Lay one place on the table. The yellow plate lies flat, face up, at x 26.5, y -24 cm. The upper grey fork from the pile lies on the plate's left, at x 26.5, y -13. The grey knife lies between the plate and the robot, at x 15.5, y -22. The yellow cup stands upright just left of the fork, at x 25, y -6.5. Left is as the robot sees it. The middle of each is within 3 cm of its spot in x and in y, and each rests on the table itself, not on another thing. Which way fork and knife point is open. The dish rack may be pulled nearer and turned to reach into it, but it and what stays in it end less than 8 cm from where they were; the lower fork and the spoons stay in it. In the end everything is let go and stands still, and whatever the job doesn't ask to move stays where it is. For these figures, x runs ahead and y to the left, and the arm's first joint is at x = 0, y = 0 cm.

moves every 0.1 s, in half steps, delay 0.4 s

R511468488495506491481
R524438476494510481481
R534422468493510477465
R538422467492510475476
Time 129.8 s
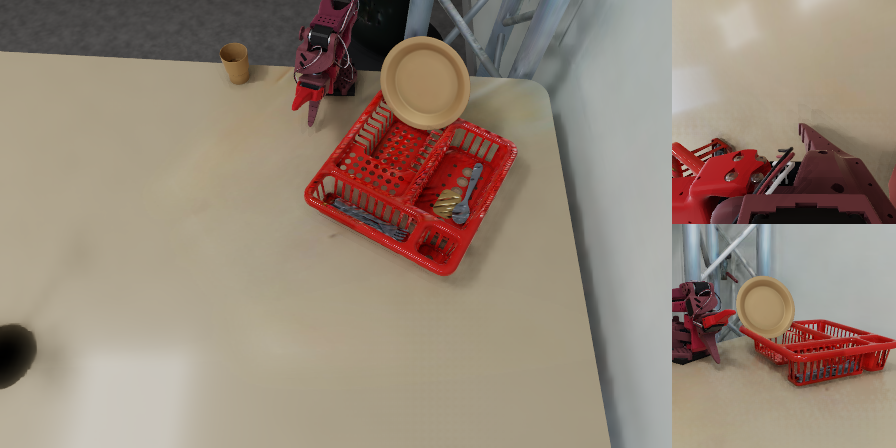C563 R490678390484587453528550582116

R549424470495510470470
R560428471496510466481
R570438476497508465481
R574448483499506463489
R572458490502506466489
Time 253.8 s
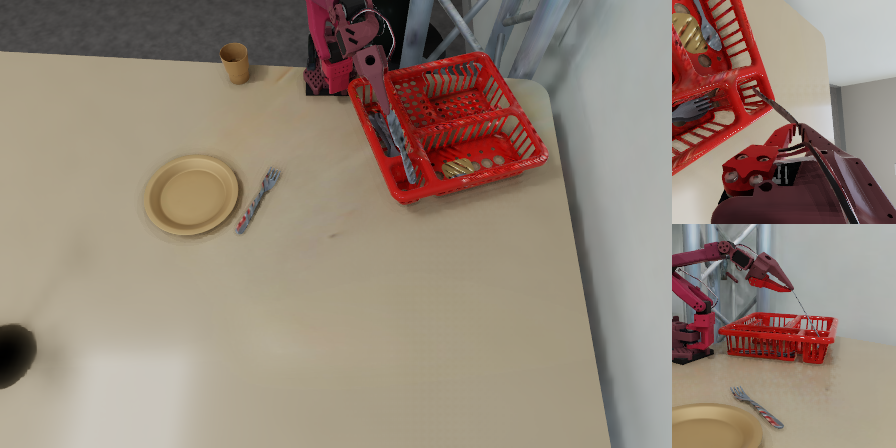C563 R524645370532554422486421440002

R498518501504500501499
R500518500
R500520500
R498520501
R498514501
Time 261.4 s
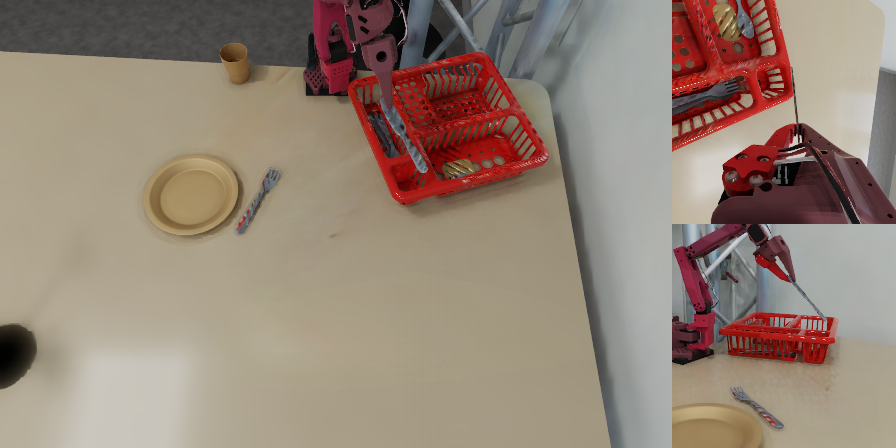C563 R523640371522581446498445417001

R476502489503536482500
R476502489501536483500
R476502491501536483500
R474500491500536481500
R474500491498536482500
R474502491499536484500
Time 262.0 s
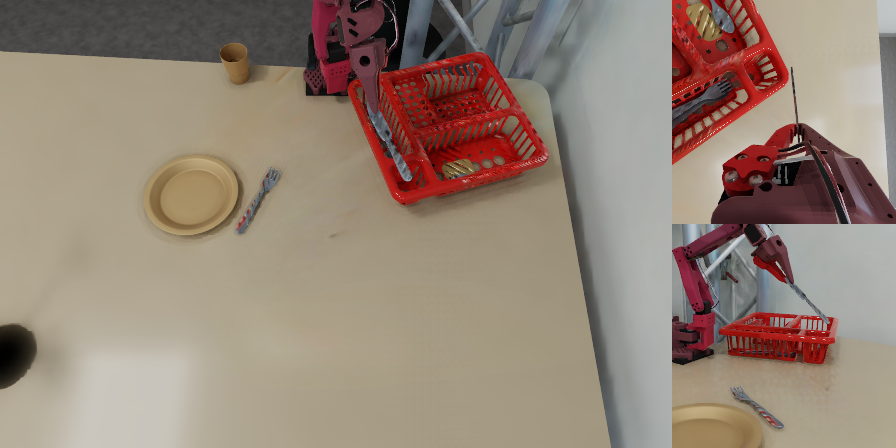C563 R518641369516581444472449419001

R475502493498536482500
R475502493498536482500
R475504493498536482500
R473504494496536482500
R474502496496536482500
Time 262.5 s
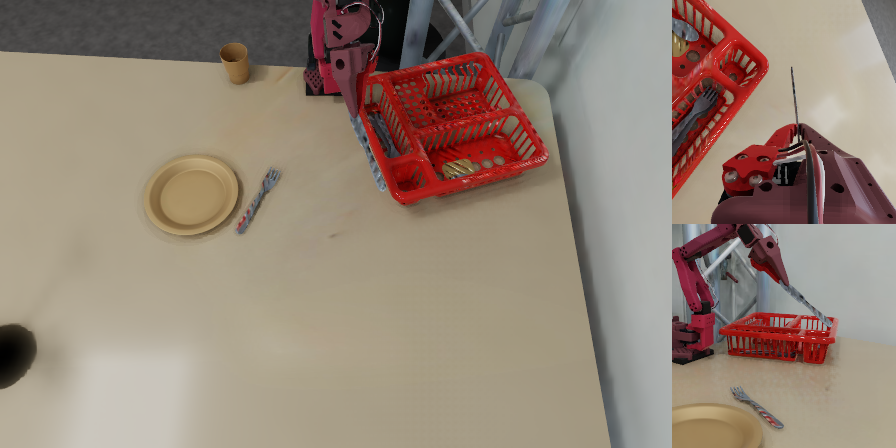C563 R512641367509580440441456432001

R474502498495534483500
R474504496495534483500
R474506498494536481500
R472506498494536481500
R472506498495534483500
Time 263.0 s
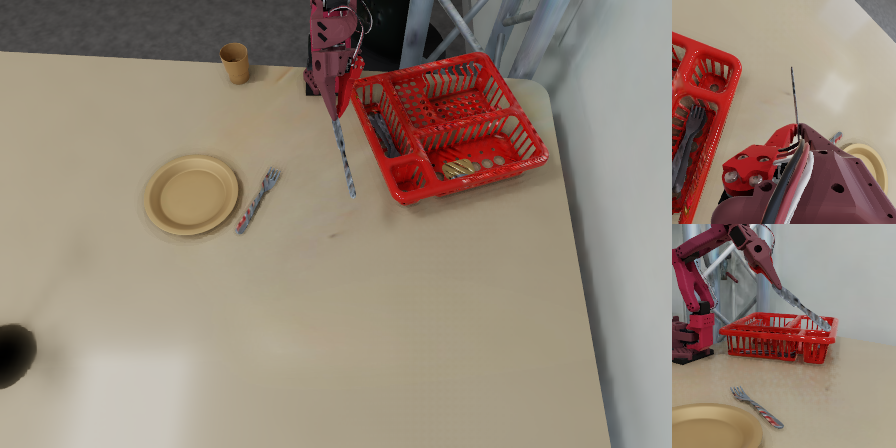C563 R506642366503578438418466453001

R472506498492536482500
R473506500492536482500
R473506500490534482500
R473508500490534482500
R471508503490534482500
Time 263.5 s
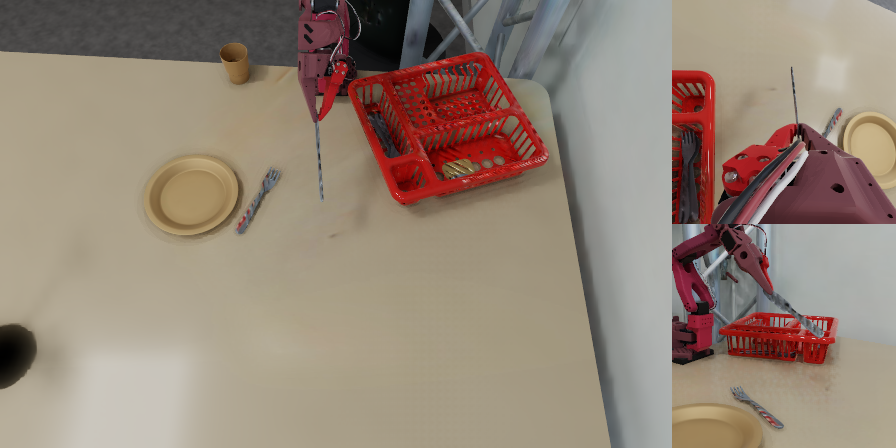C563 R498644366494576435403481486001

R472508505490534482500
R474508504488534481500
R474510504488534481500
R472508505488534483500
R472508505488534483500
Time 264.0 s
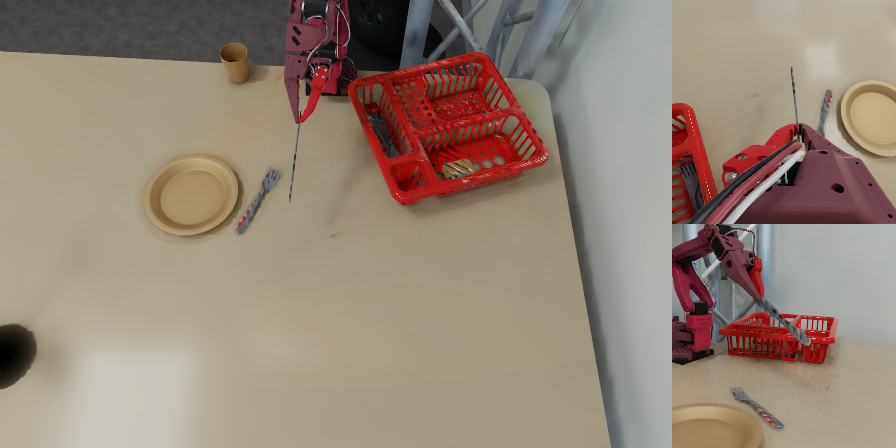C563 R491646367486573433402497517001

R473508507486534483500
R473508508486534481500
R473508508486532481500
R473508508486532483500
R473508508484532484500
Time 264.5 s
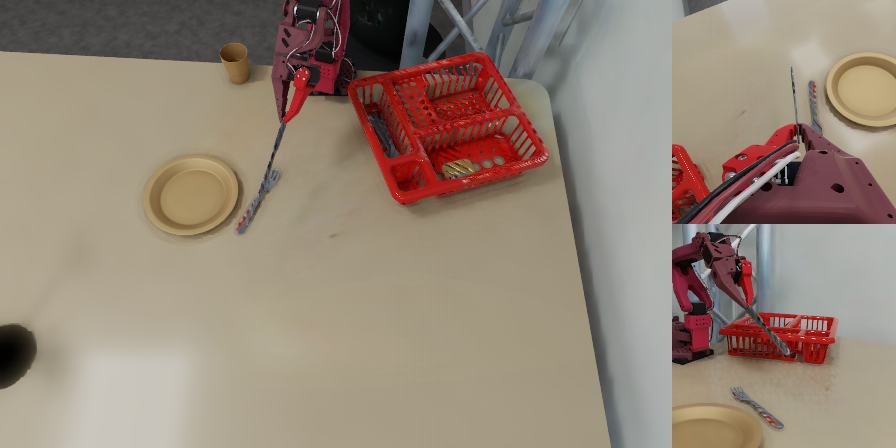C563 R485648368477569432412515545001

R473508508484532482500
R474508510484532482500
R474508512482532483500
R474508512483532485500
R474510512483532485500
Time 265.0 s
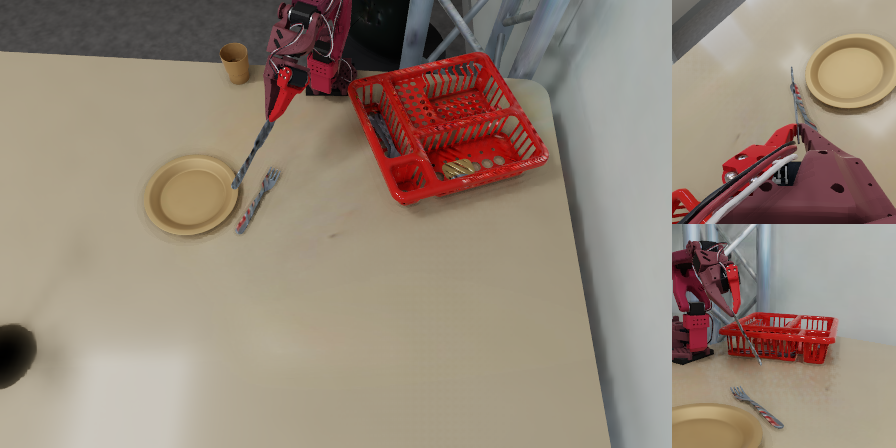C563 R478650370467566432433535565001

R475510514482532483500
R475510514481532485500
R475508514479532486500
R476510516481530485500
R476512516479530486500
